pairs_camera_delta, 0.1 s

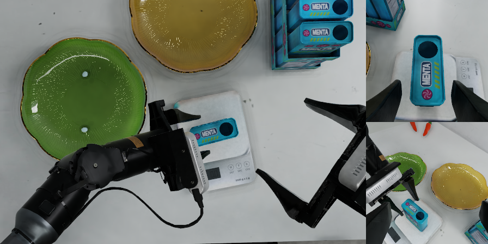R 134 23 497, -69 -48 54, 55 -83 -4, 99. L 25 25 681, 71 -17 68, 25 97 -1, 55. Camera 805, -2 0 -100

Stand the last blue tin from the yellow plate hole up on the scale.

R: position x=+0 y=+0 z=+0 rotation rx=-0.1 ry=+0.0 rz=-0.1 grip=+1 | L: position x=-34 y=+10 z=-38 rotation rx=-0.2 ry=+0.2 rz=-0.1 grip=+1
